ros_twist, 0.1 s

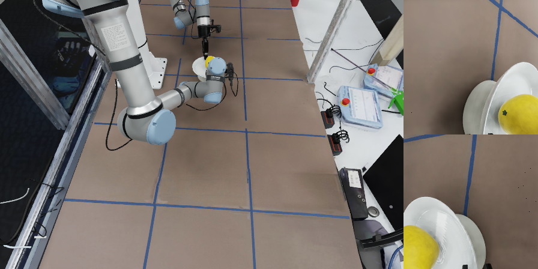R 401 -94 64, -10 63 -77, 11 -76 -64, 24. L 370 77 65, 10 -64 -77, 12 -76 64, 23. Camera 406 -1126 986, -3 57 -82, 100 5 -1

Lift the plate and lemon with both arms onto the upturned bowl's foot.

right_twist: {linear: {x: 0.001, y: -0.010, z: 0.010}, angular: {x: 0.00, y: 0.00, z: 0.00}}
right_gripper: {position: 0.024}
left_twist: {linear: {x: 0.000, y: 0.010, z: 0.009}, angular: {x: 0.00, y: 0.00, z: 0.00}}
left_gripper: {position: 0.024}
